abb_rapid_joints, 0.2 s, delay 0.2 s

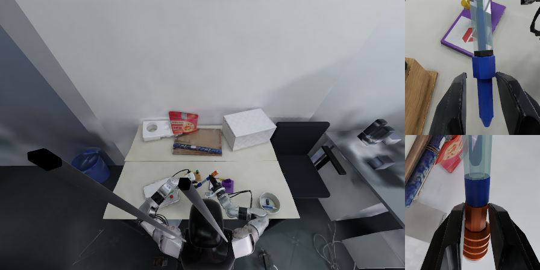R joints -52 -50 74 -24 -66 50 10, 346 -37 160, 89 46 0, -22 42 88, 17. L joints -61 63 -41 -6 -55 39 -38, 310 53 122, 23 -76 -60, -94 -34 8, 23. Camera -77 16 1019, 66 0 -75, 1 -100 0
T_ROB_R: MoveAbsJ [-51.5,-50.3,73.8,-24.4,-65.6,49.7,10.0], vmax, fine, tool0;
T_ROB_R: g_MoveTo 16.8;
T_ROB_L: MoveAbsJ [-60.5,62.8,-41.4,-6.3,-54.9,38.8,-37.6], vmax, fine, tool0;
T_ROB_L: g_MoveTo 22.8;

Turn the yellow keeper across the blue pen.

T_ROB_R: MoveAbsJ [-49.0,-55.0,74.9,-27.4,-74.4,60.0,20.1], vmax, fine, tool0;
T_ROB_R: g_MoveTo 0.0;
T_ROB_L: MoveAbsJ [-56.1,62.1,-37.8,-9.2,-62.4,39.5,-31.5], vmax, fine, tool0;
T_ROB_L: g_MoveTo 22.2;
